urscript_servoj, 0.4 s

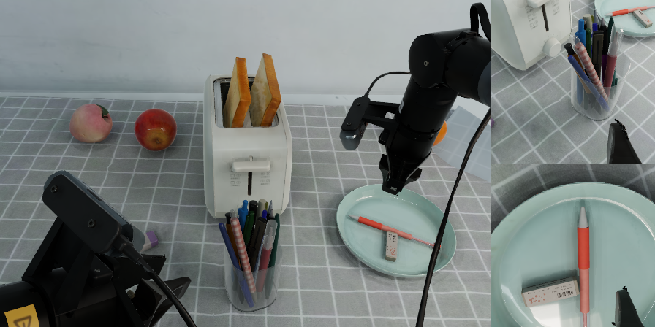R joints 11 124 -106 -2 70 -52, 460 -214 92, 12 -4 -99, 88 -45 12, 22. L joints -42 57 -29 1 9 -2, 226 92 191, 61 -55 -57, -67 -74 0, 27. Camera 16 29 525, 74 -3 -67, -1 -100 3
servoj([0.1852, 2.1556, -1.8451, -0.0318, 1.2183, -0.9142]) # right
rq_move(199) # right
servoj([-0.7271, 1.0012, -0.5010, 0.0107, 0.1556, -0.0423]) # left
rq_move(186) # left

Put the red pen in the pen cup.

servoj([0.2246, 2.2153, -1.8171, -0.0344, 1.2096, -0.8734]) # right
rq_move(196) # right
rq_move(185) # left
